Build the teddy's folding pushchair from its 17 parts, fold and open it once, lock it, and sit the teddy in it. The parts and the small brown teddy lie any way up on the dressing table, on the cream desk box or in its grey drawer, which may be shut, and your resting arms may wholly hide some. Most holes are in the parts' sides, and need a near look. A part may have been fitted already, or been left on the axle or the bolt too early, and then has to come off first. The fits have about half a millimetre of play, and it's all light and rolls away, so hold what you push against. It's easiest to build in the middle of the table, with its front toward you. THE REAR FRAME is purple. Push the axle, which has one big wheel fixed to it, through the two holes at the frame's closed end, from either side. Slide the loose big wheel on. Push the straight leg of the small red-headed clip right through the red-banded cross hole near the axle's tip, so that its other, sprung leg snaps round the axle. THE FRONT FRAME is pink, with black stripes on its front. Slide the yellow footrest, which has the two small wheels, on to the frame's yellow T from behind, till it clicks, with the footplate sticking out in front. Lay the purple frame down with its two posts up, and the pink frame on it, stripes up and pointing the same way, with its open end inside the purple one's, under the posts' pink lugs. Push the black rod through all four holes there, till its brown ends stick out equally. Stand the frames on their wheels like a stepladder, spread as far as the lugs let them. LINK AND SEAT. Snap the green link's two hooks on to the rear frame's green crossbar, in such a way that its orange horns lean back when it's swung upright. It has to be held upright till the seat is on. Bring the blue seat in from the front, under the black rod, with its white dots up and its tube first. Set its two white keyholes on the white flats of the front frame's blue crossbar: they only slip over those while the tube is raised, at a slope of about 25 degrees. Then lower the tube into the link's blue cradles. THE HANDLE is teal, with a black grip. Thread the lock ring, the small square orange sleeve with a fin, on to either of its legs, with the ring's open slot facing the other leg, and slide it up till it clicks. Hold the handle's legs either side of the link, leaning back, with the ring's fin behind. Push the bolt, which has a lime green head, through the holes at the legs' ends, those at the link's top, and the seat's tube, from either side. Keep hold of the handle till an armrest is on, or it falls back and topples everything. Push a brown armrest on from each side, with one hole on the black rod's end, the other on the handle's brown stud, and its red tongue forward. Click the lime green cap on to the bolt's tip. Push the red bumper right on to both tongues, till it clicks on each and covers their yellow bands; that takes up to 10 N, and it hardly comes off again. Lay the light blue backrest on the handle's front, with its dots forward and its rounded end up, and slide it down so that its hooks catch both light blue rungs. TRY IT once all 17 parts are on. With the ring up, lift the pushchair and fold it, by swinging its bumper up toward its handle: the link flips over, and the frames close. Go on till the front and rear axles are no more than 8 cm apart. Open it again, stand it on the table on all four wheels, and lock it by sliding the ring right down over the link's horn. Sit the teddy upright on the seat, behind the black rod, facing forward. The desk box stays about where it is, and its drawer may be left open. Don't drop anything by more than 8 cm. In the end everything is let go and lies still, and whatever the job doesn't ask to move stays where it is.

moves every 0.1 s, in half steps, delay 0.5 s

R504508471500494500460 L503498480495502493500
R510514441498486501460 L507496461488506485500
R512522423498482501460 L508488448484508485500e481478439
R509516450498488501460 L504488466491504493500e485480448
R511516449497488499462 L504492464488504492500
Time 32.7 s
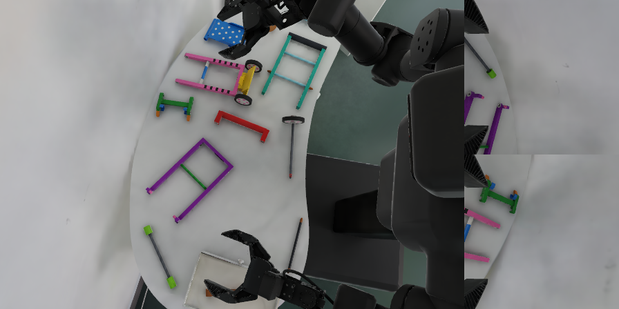C576 R489688381419558498496498600108e609679356 L487691237410529533535500594109e625664188

R510516436498486501472 L509498460488506485500
R513520420498482501485 L506488448484506487500
R511516449497488499495e524496502 L500488466491504493500
R511516449499488498500 L500486466490504491500
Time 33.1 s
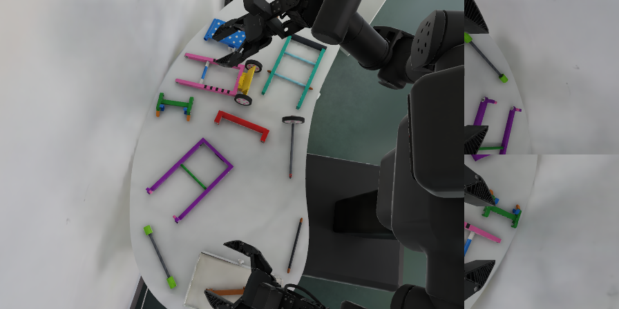C576 R490690371419557491488498599067e613679355 L488691231415539534539503592109e623662182

R510516443501486502500 L506492459488506485500e465490460
R514520424498482501500 L502482448484508487500e459484454
R512516453499490498500 L499488464489504493500
R509514452500490500500 L497486465489504493500
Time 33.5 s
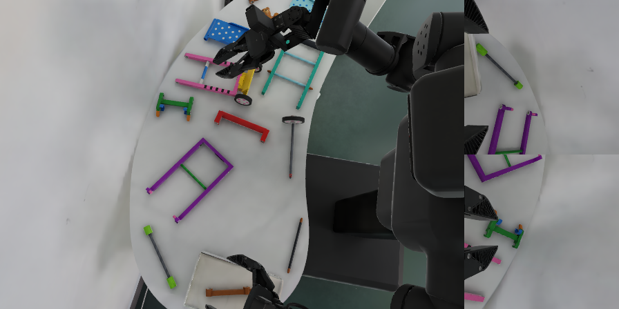C576 R492693359420557483478499598035e618679352 L490691223420550534543506590109e619659175

R509516439501486502500 L506494459489506487500
R514522424498482501500 L502486448484506487500
R510514453499488498500 L500492466490504491500e469474463
R510516453499488498500e509492512 L492490486e488476475
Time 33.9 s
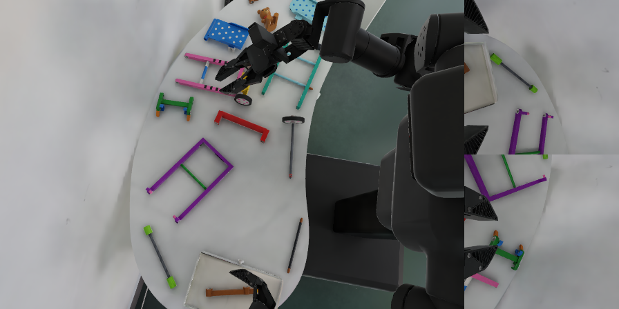C576 R494696348421556475469500595034e622678352 L492690215428561533547509588109e613658168

R509516439500486500500 L500500494
R515522426498482501500
R512516453500488500500
R513520455499490498500 Le502482489
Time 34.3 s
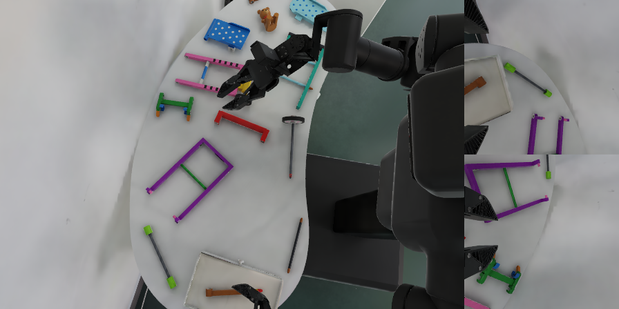C576 R496698337423555467461500592034e625677352 L493689208435569531552511585109e607656163

R512520440500486500500 Le503478486
R514522424498482501500 L500504496
R510516453499488498500
R510518453499490498500
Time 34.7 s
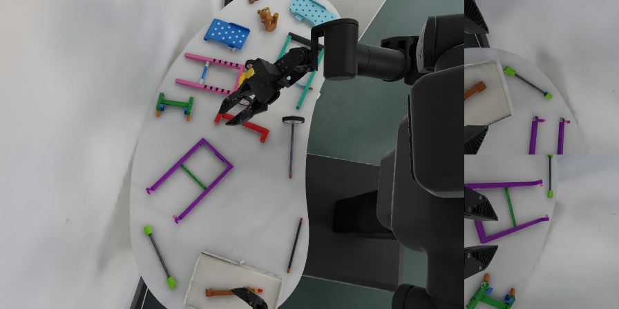C576 R497701326426555460452500588034e627676353 L492688207435570530552512584109e605653160

R508518441500486500500
R512520425498482501500 Le501480487
R508512454500488500500 Le501478487
R510514453500488500500
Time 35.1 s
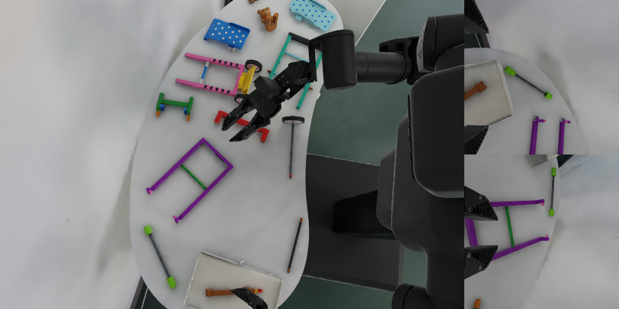C576 R500704314430554453444500583034e627676353 L492688207435570530552512584109e606651159

R510518441501486502500
R513522427498482501500
R508514454500490500500
R506512455500490500500
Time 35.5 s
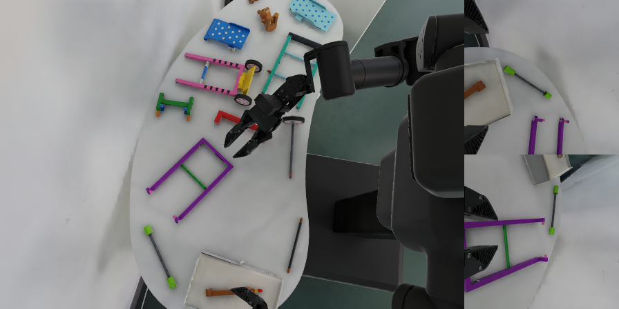C576 R501707303435554446437501577034e626677354 L492688207435570530552512584109e606650158

R509516439500486500500
R512520425498482501500 Le501484491
R509512450498488501500 Le500482489
R508512452500488500500
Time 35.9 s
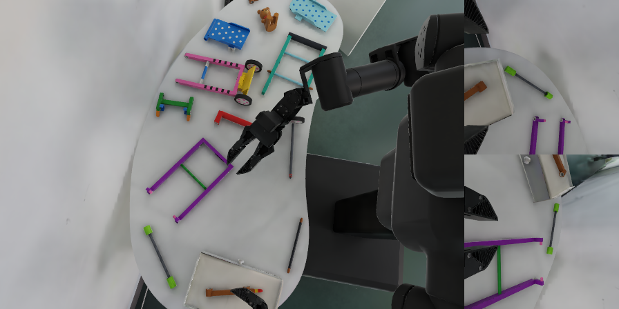C576 R503710292440553440430501571034e623677354 L492688207435570530552512584109e606649157

R509514439500486500500
R512516425498482501500
R508510452498488501500
R506512453498488501500
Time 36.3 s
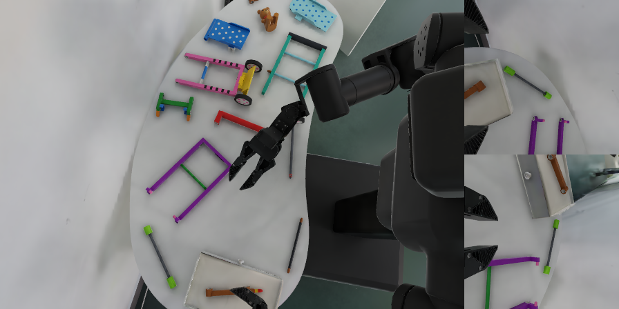C576 R505713281445552435424501565034e620678353 L492688207435570530552512584109e606647156

R509516439499486503500
R512518425498484501500 Le501484491
R509512452500488500500 Le501482491
R506510453501488502500
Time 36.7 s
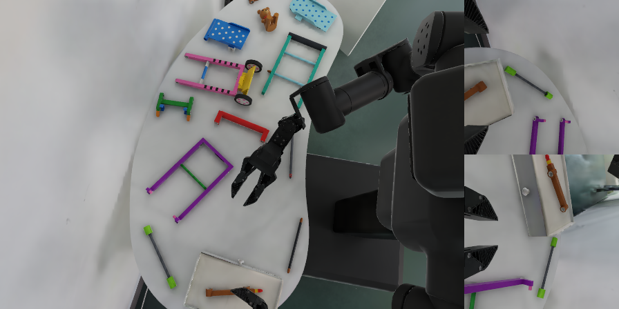C576 R507716270452552429418501557034e616680351 L492688207435570530552512584109e606646156

R507514440501486502500
R514516429498484501500
R509510452498488501500
R505510462500490500500e470500499
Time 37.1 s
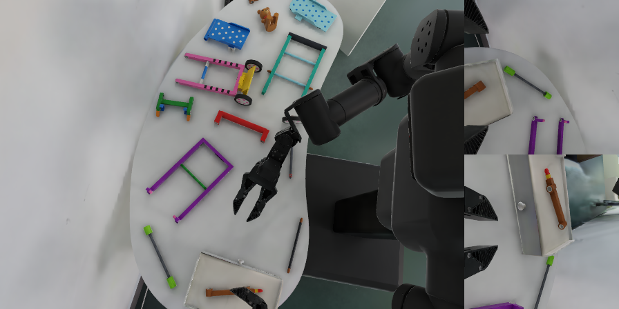C576 R509719259458551425413501549034e611681348 L492688207435570530552512584109e606645155

R503510463500492500500e468500499
R506508464501492502500 Le501484491
R506506470500492500500 Le501484491
R503504475500494500500
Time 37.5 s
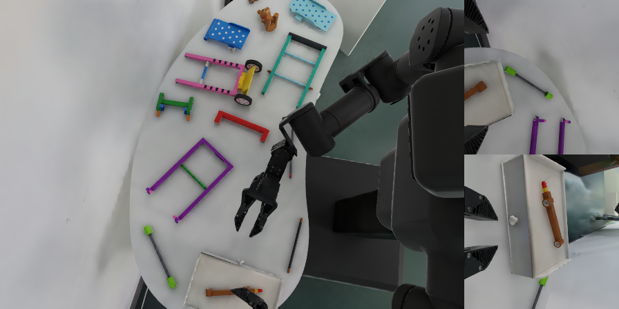C576 R511721248465550421409500541034e606683345 L492688207435570530552512584109e606644155

R502504482500496500500
R503504484498496501500
R503504484e479496508
R503504484500496500500e478496508
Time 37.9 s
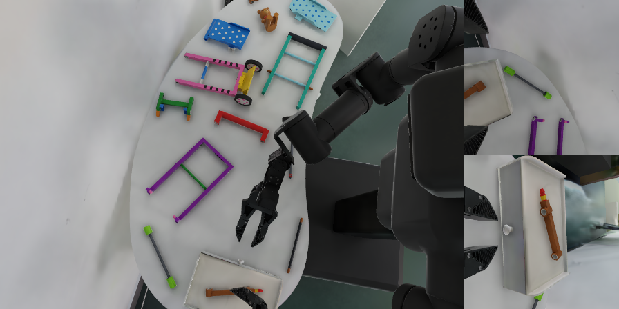C576 R512723241469550419407500536034e601683344 L492688207435570530552512584109e605643154

R503506486503494501500
R503504490 Le500486494
R502500493 Le500486494
hold
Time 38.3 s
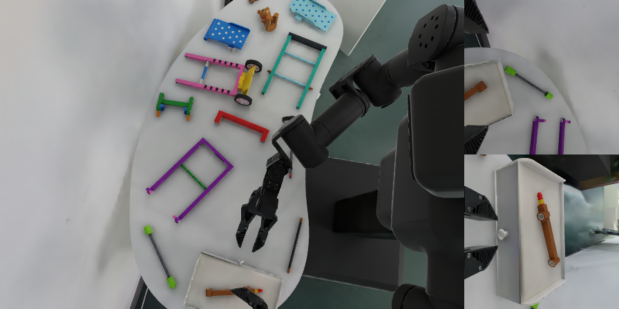C576 R512724237471549418406501534034e599683343 L492688207435570530552512584109e605642153

hold
hold
hold
R499508485
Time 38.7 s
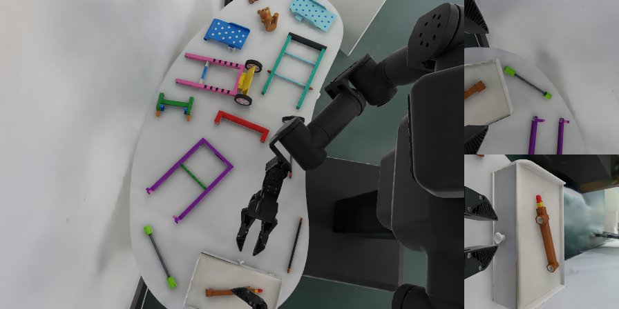C576 R513725235473550418405500532034e596683343 L492688207435570530552512584109e605641153

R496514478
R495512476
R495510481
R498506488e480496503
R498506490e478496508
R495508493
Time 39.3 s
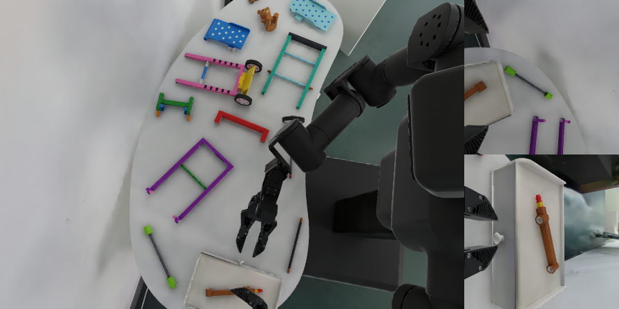C576 R513726234473550418405500531034e596683342 L492688207435570530552512584109e605641153

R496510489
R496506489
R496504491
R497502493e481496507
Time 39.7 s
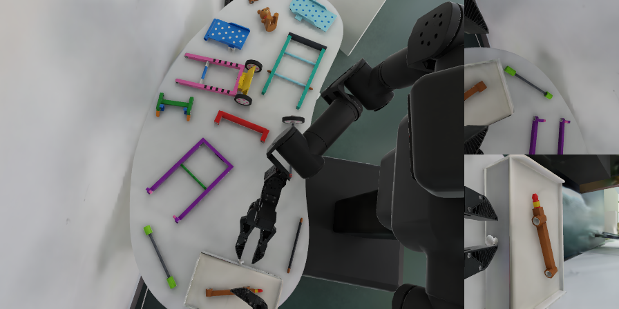C576 R512727230473550417405500531034e593683340 L492688207435570530552512584109e605641153

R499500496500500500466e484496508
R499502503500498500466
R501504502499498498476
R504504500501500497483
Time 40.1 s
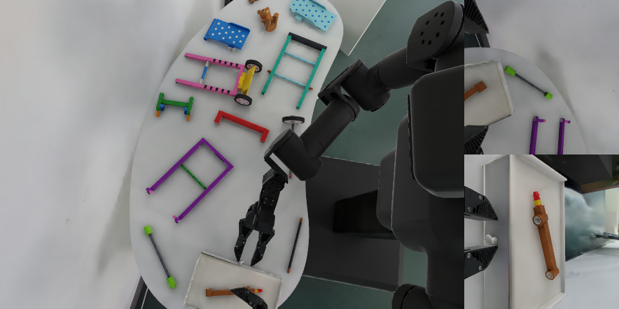C576 R511729228473550418405500531034e591683340 L492688207435570530552512584109e605641153

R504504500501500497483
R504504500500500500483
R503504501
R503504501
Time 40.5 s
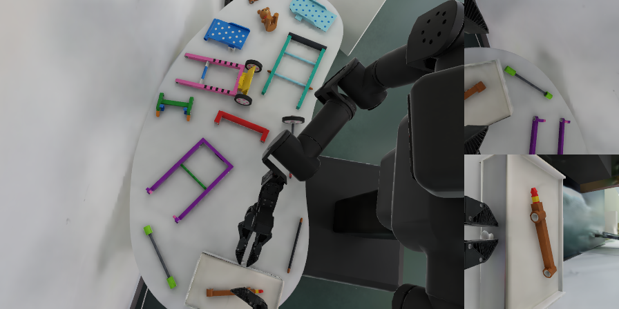C576 R511728227473549417405500531018e589682340 L492688207435570530552512584109e605641153

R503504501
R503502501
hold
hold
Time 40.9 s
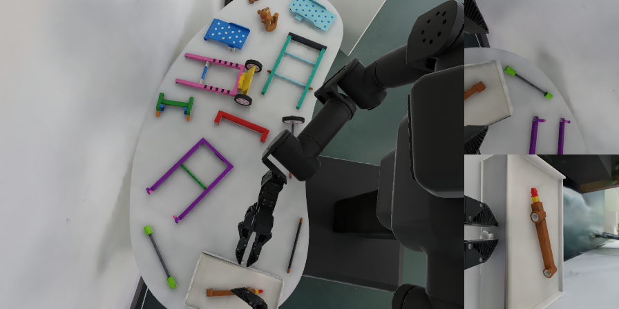C576 R511728227473549417405500531018e589682340 L492688207435570530552512584109e605641153

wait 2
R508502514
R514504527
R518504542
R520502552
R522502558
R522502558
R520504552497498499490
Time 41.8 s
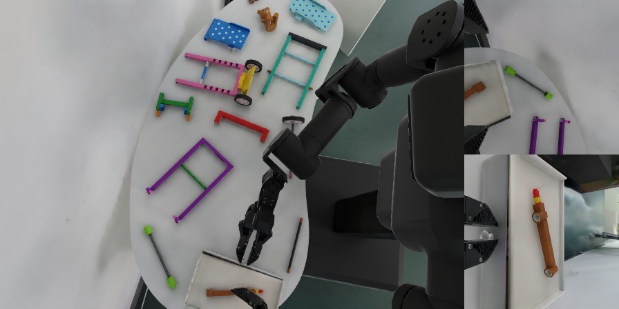C576 R511728229473549417405500531018e590682342 L492688207435570530552512584109e605641153

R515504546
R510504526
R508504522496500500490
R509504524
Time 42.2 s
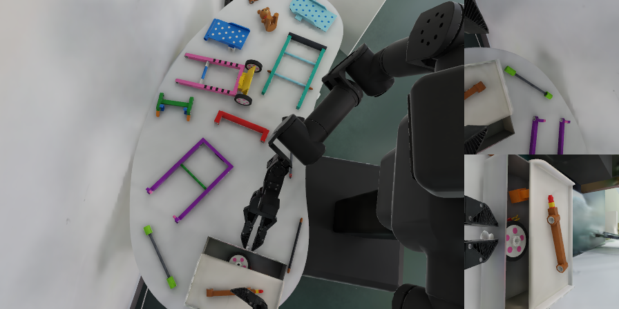C576 R515729239473549418405499531018e595681350 L492688207435570530552512584109e605641153

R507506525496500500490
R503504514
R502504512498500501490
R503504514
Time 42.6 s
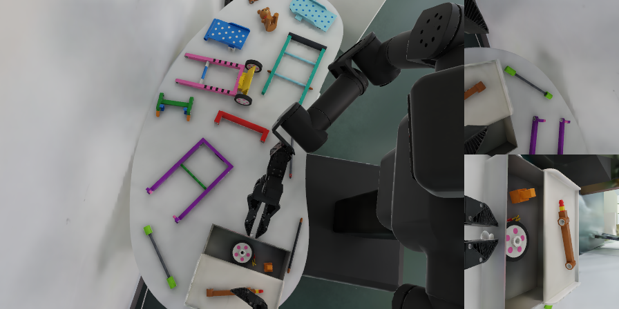C576 R517730247473548417405500531018e599679356 L492688207435570530552512584109e605641153

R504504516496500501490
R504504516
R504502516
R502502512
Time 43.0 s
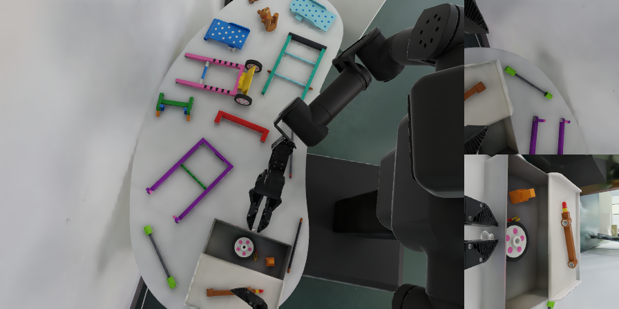C576 R519730251473546415405501531018e601678359 L492688207435570530552512584109e605641153

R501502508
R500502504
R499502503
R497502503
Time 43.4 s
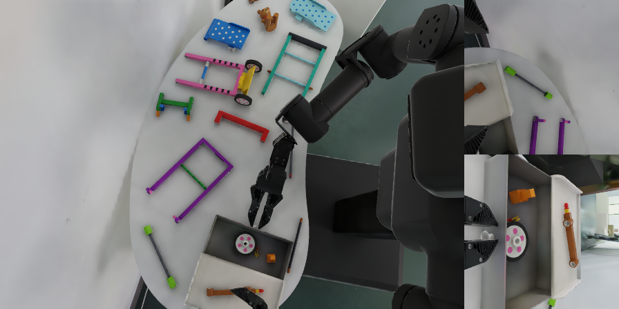C576 R520731253473544415405500530018e602677361 L492688207435570530552512584109e605641153

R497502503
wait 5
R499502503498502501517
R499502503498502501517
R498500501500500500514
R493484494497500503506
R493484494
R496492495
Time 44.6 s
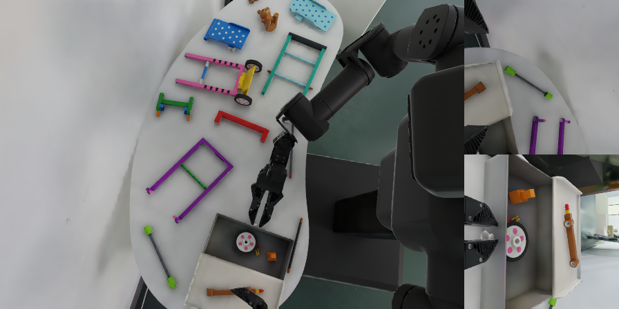C576 R520731254473544414405501530019e603676361 L492688207435570530552512584109e605641153

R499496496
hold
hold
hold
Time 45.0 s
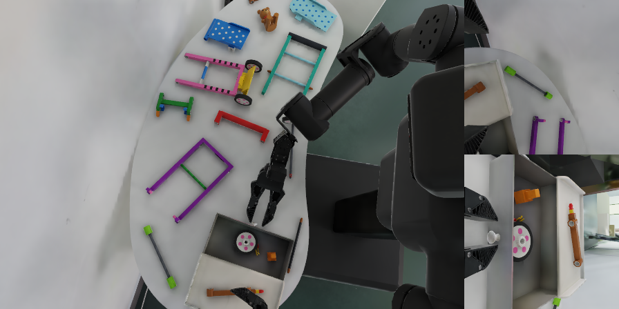C576 R520732255473545415405501531033e603676361 L492688207435570530552512584109e605641153

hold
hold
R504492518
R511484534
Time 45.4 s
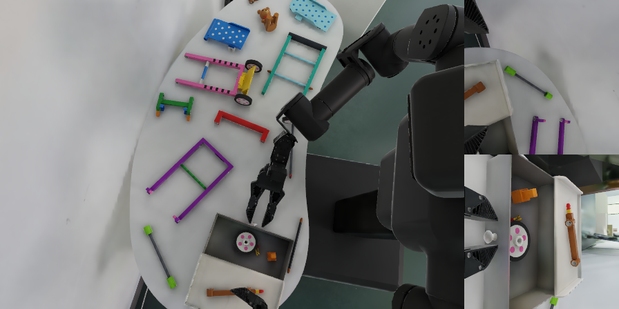C576 R520732255473544414405501531034e603676362 L492688207435570530552512584109e605641153

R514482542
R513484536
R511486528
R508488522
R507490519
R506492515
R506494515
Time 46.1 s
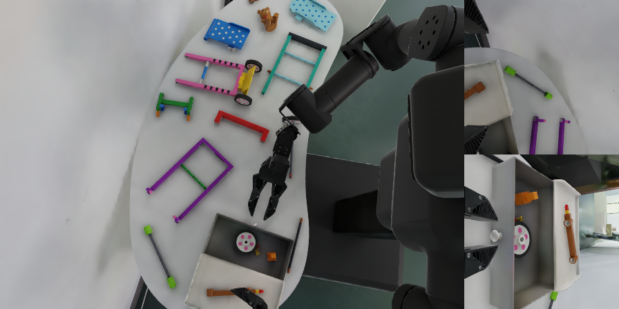C576 R522729260472543414405501531034e606674366 L492688207435570530552512584109e605641153

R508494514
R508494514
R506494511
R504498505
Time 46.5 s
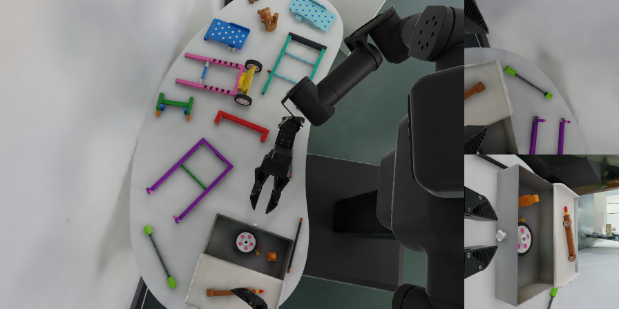C576 R523726264472543414405501531034e608672369 L492688207435570530552512584109e605641153

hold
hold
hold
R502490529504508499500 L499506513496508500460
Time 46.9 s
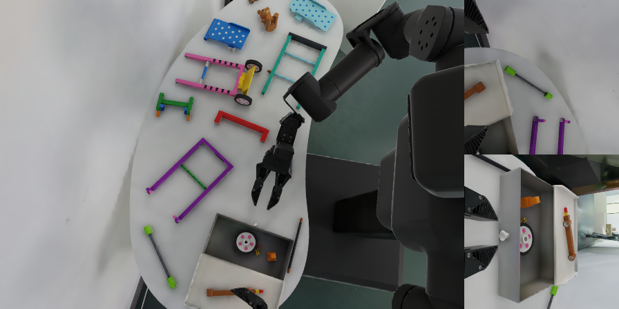C576 R524725267472543414405501531034e609670371 L492688207435570530552512584109e605641153

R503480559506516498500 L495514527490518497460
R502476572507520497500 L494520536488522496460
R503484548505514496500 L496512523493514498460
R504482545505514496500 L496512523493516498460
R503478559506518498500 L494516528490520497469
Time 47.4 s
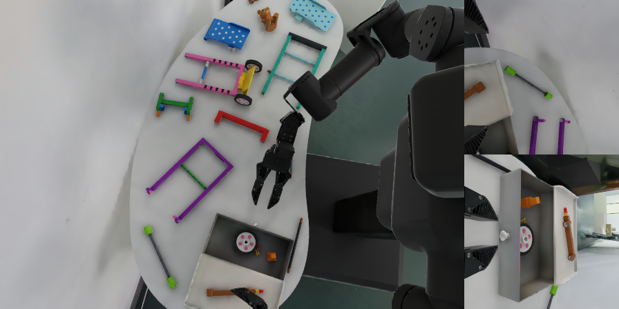C576 R524724268471544415405501532034e610669373 L492689207435570530553512584106e604640152

R503476571507520497500 L494520534488522496482
R505486547506514498500 L496512523491514499493
R505484547506512498500 L495512521491514499500
R505480558505518496500 L494516528490520497500
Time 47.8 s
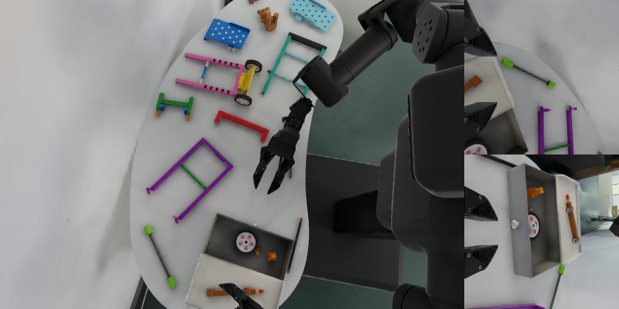C576 R524720279463547420410502543034e615662379 L492691212441573533563517576056e596637148

R502476572507520497500e527442531 L491516533489524498500
R506486545506512498500e522462518 L493512522493514498500
R505486547506514498500 L495512521493514498500
R506480560505518496500 L494516528489518498500
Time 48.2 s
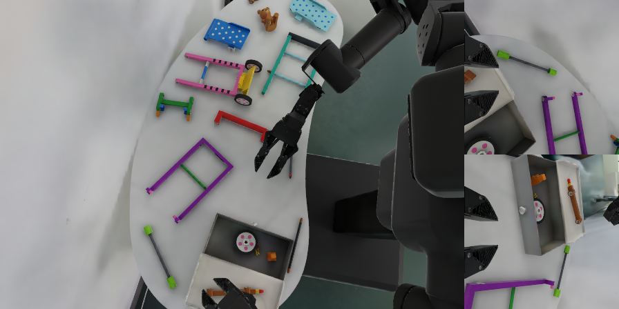C576 R524716291454551427416501554034e620654386 L491695218446577535572520566031e585632145

R505476571507520497500 L493518533486522497500e410436506
R506486545506512498500 L495512521490516497500
R510488543505512496500 L494512519493516498500
R505482558505518496500 L494516528490518497500
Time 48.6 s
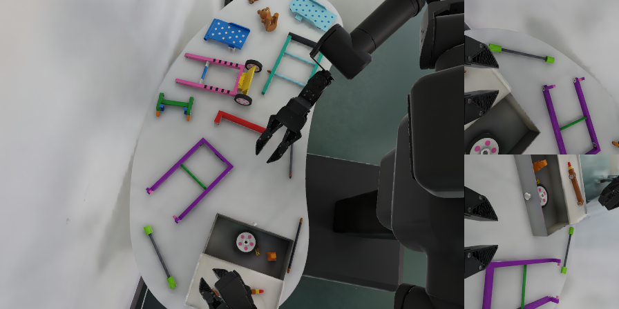C576 R524712302447554435423501564034e624644391 L490698223452580537580523555031e574626144

R508480566509518495500e535452502 L494520530488522496500
R514490542504512494500e558496484 L497516516490516497500
R506484551503516497500 L500516517490514497500
R504480561506518498500 L497518527489518498500
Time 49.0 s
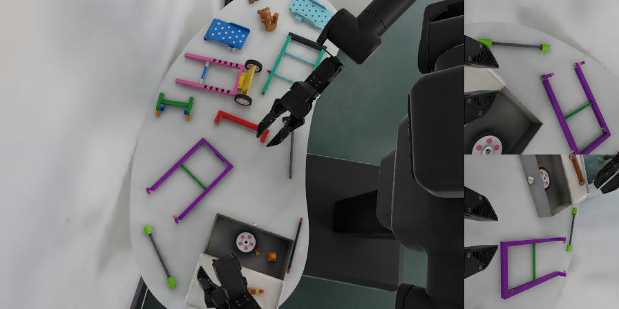C576 R524708314440557444432500573034e624631396 L489701229458583537587525542031e559616145

R502472572506522498500 L493520533489522498500
R501480549504516499500 L496516519492514497500
R499480548506516498500 L496514519490516497500
R501476559506518498500 L495516527489520498500
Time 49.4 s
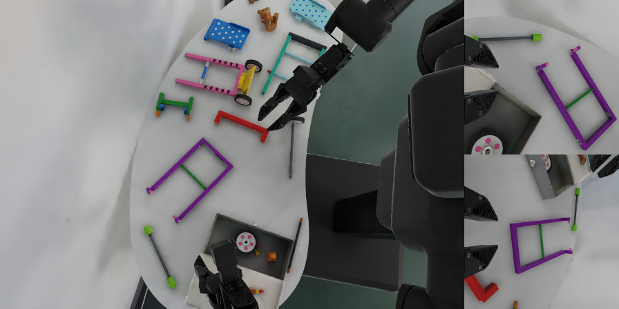C576 R525705324436561453440498580034e629623397 L487703234464586536592526530031e546606150

R499470571506522500500 L494518534489522498500e446488550
R501482549504516499500 L495514521493514498500e469498531
R499480548506514498500 L494514519493514498500
R502476561507518497500 L495518526489520498500
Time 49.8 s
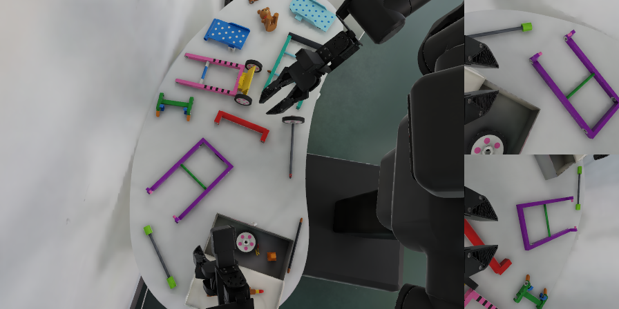C576 R526701336432564464451497587034e641623391 L487707239470589534595526516031e535599158

R500470573508522499500e528510477 L493518533488522496500
R499480549504514499500 L496512523492514497500
R495476549504514500500 L493512522491514499500
R498474563506520498500 L493516526489520498500
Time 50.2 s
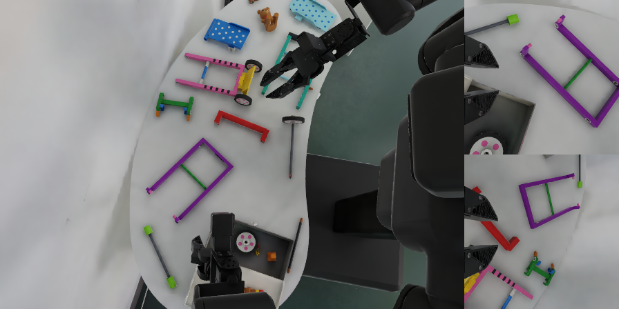C576 R526697347429566474461495592034e648623387 L486710244476592531597525502031e526597166

R498470574508522499500 L491518533489524498500
R497476548506514500500 L495512521493514498500
R498490522503506501500 L494518528489518498500
R498498507 L492526541483530496500
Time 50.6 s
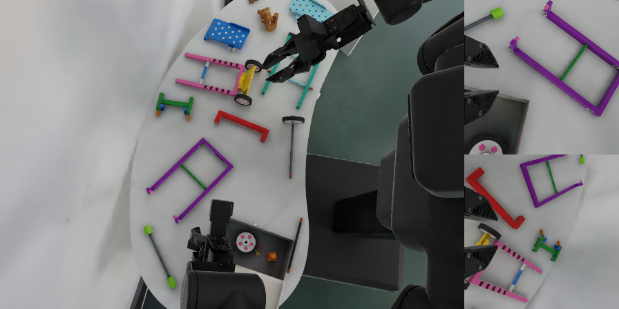C576 R526693358429568485472492596034e651624384 L485713250482594528597522489031e519595176

R500500504 L488528554481536496500
L487530550481534496500
L488526547484530497500
L490522540486526497500
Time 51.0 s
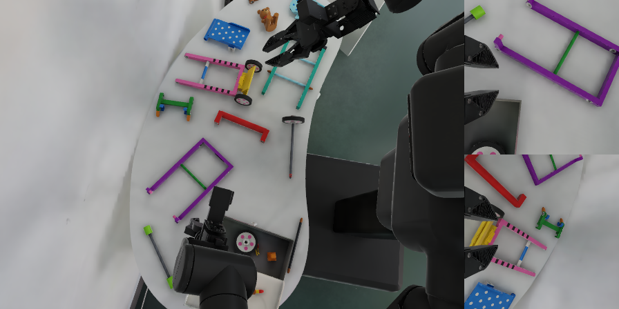C576 R526689368428570496483489598034e653625382 L484716255487596523595519474031e513594186

L492520531489522498500
L493512515494512500500
L495510510495508498500
L496510512493510498500e497520514
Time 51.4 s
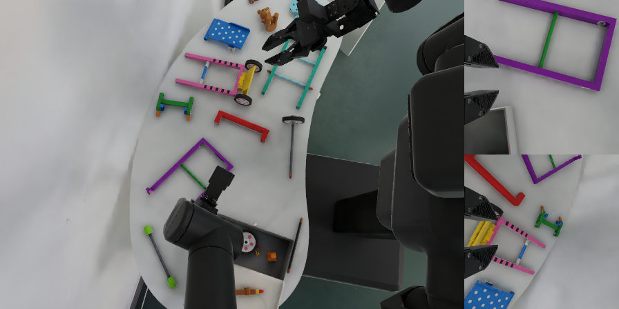C576 R526688369428569496484488598034e653625382 L482722266495599511585511448031e507595205

L495510515494510500500e496524512
Re498490505 L499510515495508498500
Re498488505 L497508514495508498500
L496506512496508500500
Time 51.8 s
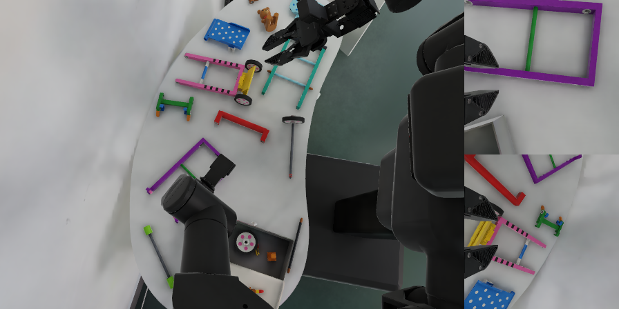C576 R526688369428569496484488598034e653625382 L481724270497600507579507439031e506598214

L495508510496508500500
L498506505497506499500e499520496
Le498518488
hold
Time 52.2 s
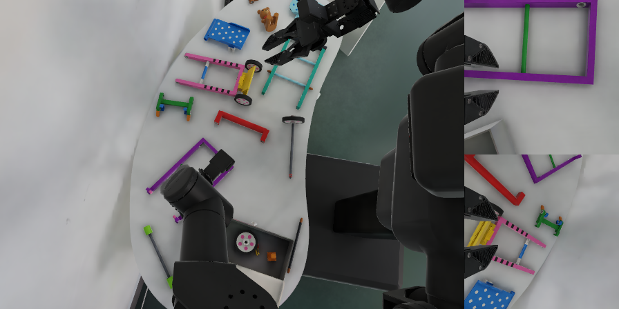C576 R526688369428569496484488598034e653624382 L480726273498600502575503433031e505601217

hold
hold
hold
L503518501
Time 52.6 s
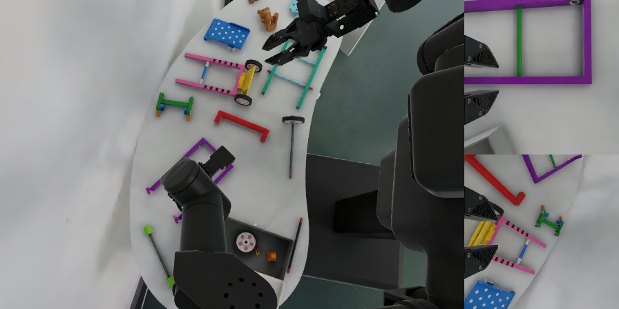C576 R526688369428569496484488598034e653624383 L479727275499600500571501430031e505603219

L503532501
L503534501
L500528500e499534492
L501522502502500499500e500532487
L503514501
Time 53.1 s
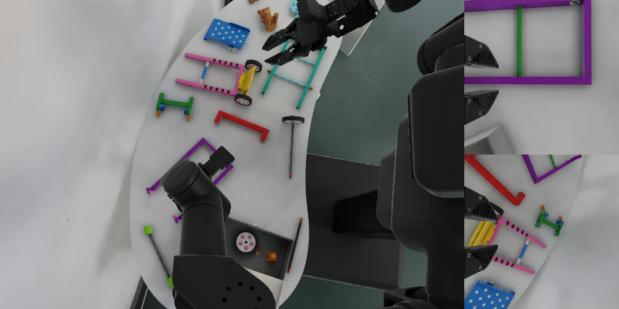C576 R526688369428569496484488598034e653624383 L479728275499600500571501430031e505605219

L499510503
L496512501
L498516501
L498514501e502524493
